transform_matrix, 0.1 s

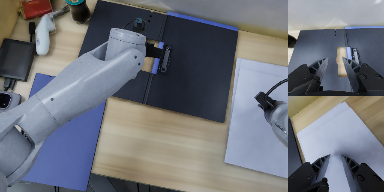R 431 -358 24, 42 -10 -90, -60 -78 -19, 30. L 568 35 78, 55 -5 -83, -15 -99 -4, 39. Camera 142 -22 874, 33 3 -94, 10 -100 0
right matrix: 0.684 -0.599 0.417 0.431 -0.622 -0.777 -0.095 -0.358 0.381 -0.194 -0.904 0.024; gripper: 0.030
left matrix: 0.822 -0.153 0.549 0.568 -0.151 -0.987 -0.050 0.035 0.549 -0.042 -0.835 0.078; gripper: 0.039

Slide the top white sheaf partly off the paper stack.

right matrix: 0.690 -0.599 0.406 0.428 -0.621 -0.778 -0.092 -0.356 0.371 -0.189 -0.909 0.022
left gripper: 0.038
